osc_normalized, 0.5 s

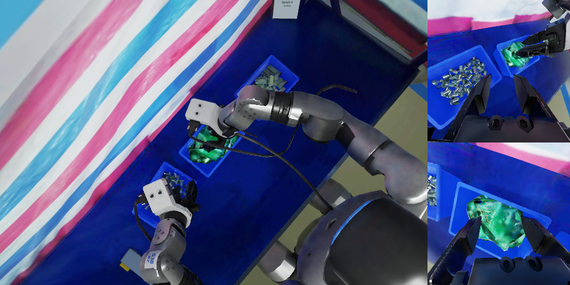R 341 -1 49, 21 33 -92, 42 -88 -23, 66. L 292 132 106, 37 -55 -75, -37 -82 42, 37. Camera 236 95 890, 10 -10 -99, -72 -70 0

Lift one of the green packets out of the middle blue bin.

[0.007, 0.000, 0.274, 0.001, 0.003, 0.000, 0.37, 0.000, 0.000, 0.000, 0.000, 0.000, 0.000, 0.11]
